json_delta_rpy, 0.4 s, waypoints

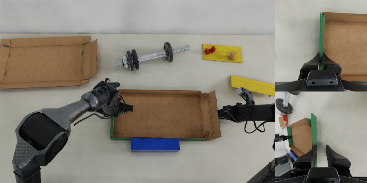R 322 -336 33, 19 63 -75, 0 -76 -65, 28. L 319 94 23, 4 -1 -100, 1 -100 1, 8. Camera 11 0 909, 42 0 -91, 2 -100 1

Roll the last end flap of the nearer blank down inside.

{"right": {"position": {"x": -2.0, "y": 47.9, "z": 8.9}, "rotation": {"roll": 6.1, "pitch": 0.1, "yaw": 0.5}, "grip": 0.41}, "left": {"grip": 0.00}}
